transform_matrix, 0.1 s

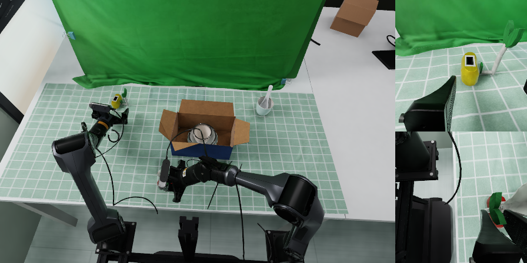R 164 128 89, 1 57 -82, 100 -3 -1, 25. L 514 411 45, 93 -12 -35, -13 -99 -1, 99. Camera -121 29 938, 52 1 -85, 6 -100 3
right matrix: 0.029 1.000 0.010 0.164 0.822 -0.030 0.568 0.128 0.568 -0.009 -0.823 0.089; gripper: 0.025
left matrix: 0.348 -0.129 0.928 0.514 -0.056 -0.992 -0.117 0.411 0.936 -0.011 -0.353 0.045; gripper: 0.099

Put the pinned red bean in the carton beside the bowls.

right matrix: 0.028 1.000 0.011 0.164 0.822 -0.029 0.569 0.128 0.569 -0.007 -0.822 0.089
left matrix: 0.333 -0.127 0.934 0.517 -0.056 -0.992 -0.115 0.413 0.941 -0.014 -0.337 0.047; gripper: 0.100
